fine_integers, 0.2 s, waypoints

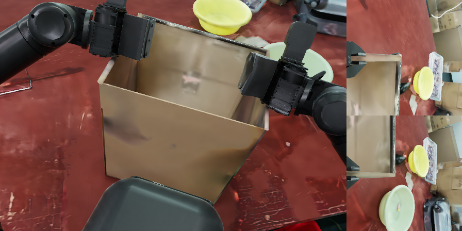R 617 -147 437, 85 7 -52, 3 -100 -9, 5. L 602 231 464, 84 8 -53, 6 -100 -6, 5. Camera -14 -24 910, 64 11 -76, 27 -96 9
61734,-14727,43654,-26588,329,-14929,516,60223,23136,46392,-26813,-447,-14751,511

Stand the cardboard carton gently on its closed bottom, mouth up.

61935,-14706,42985,-26747,169,-14739,0,60543,22976,46421,-26840,-440,-14785,0
